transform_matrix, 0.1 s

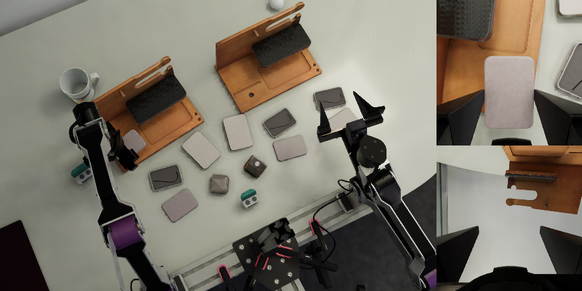R 234 -321 187, 98 -17 -14, 16 98 -11, 89. L 399 223 78, 8 -26 -96, -96 -26 -1, 59. Camera -22 148 1407, 23 -11 -97, -44 -90 0
right matrix: -0.153 0.157 0.976 0.234 -0.082 0.982 -0.171 -0.321 -0.985 -0.106 -0.137 0.187; gripper: 0.089
left matrix: 0.250 -0.965 0.082 0.399 -0.929 -0.263 -0.262 0.223 0.275 -0.010 -0.962 0.078; gripper: 0.059

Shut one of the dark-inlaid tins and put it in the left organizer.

right matrix: -0.153 0.158 0.976 0.234 -0.082 0.982 -0.172 -0.322 -0.985 -0.106 -0.137 0.187
left matrix: 0.267 -0.961 0.073 0.403 -0.928 -0.277 -0.247 0.220 0.258 -0.002 -0.966 0.058; gripper: 0.019
